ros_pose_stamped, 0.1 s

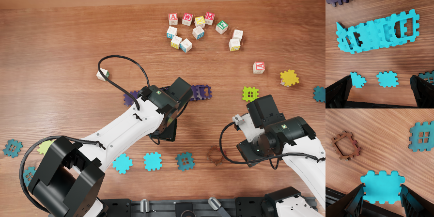R 162 -201 87, 3 3 -100, 46 -89 -1, 52. L 224 83 91, 3 15 -99, -15 -98 -15, 74. Camera 34 33 887, 31 2 -95, -2 -100 -3
right_pose: {position: {x: 0.1617, y: -0.2010, z: 0.0865}, orientation: {x: -0.971, y: -0.239, z: -0.019, w: 0.008}}
right_gripper: {position: 0.0519}
left_pose: {position: {x: 0.2242, y: 0.0830, z: 0.0914}, orientation: {x: -0.994, y: 0.076, z: -0.009, w: 0.074}}
left_gripper: {position: 0.0743}

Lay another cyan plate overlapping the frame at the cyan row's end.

right_pose: {position: {x: 0.1847, y: -0.1596, z: 0.0953}, orientation: {x: -0.983, y: -0.179, z: -0.019, w: 0.038}}
right_gripper: {position: 0.0482}
left_pose: {position: {x: 0.1915, y: 0.1179, z: 0.0937}, orientation: {x: -0.983, y: 0.177, z: -0.002, w: 0.048}}
left_gripper: {position: 0.0755}
